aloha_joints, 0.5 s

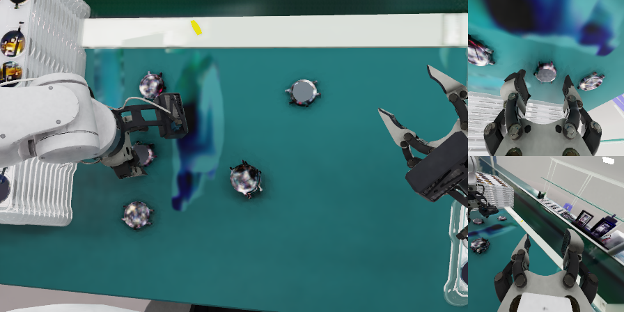R joints -19 0 -22 -112 -47 8 -45, 378 -253 251, 73 68 0, 63 -68 36, 65. L joints 13 -51 17 -99 26 -3 -61, 326 163 29, 0 0 -100, -95 -32 0, 65. Camera 199 -178 859, 15 20 -97, 8 -98 -19
[0.232, -0.896, 0.297, -1.729, 0.452, -0.051, -1.073, 0.54, -0.340, 0.000, -0.387, -1.958, -0.825, 0.148, -0.785, 0.54]

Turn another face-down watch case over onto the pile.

[0.258, -0.919, 0.308, -1.685, 0.468, -0.056, -1.045, 0.46, -0.340, 0.000, -0.387, -1.958, -0.825, 0.148, -0.785, 0.54]
